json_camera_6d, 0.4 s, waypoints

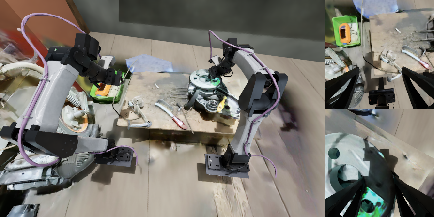R 328 -210 762, -5 16 99, 93 -35 11, 60. L -247 -137 590, 13 5 99, 98 14 -14, 90. Camera 720, -5 -48 -87
{"right": {"position": [0.328, -0.210, 0.762], "rotation": [-0.364, -0.922, 0.136, 0.930, -0.352, 0.106], "gripper": 0.060}, "left": {"position": [-0.247, -0.137, 0.590], "rotation": [0.150, -0.988, 0.035, 0.980, 0.144, -0.139], "gripper": 0.090}}

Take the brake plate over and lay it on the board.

{"right": {"position": [0.217, -0.224, 0.708], "rotation": [-0.378, -0.926, -0.015, 0.916, -0.376, 0.138], "gripper": 0.019}, "left": {"position": [-0.142, -0.170, 0.640], "rotation": [0.171, -0.985, 0.025, 0.974, 0.165, -0.154], "gripper": 0.090}}
